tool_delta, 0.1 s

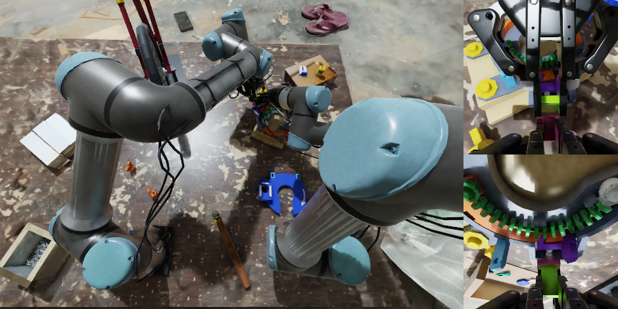R 125 666 512, -45 70 55, -77 0 -63, 20. L 108 697 534, 31 87 -39, -79 1 -61, 17. Camera 780, 2 93 36, 100 -2 0

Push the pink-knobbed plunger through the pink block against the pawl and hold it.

R503500502500500500480 L500500500500500500483
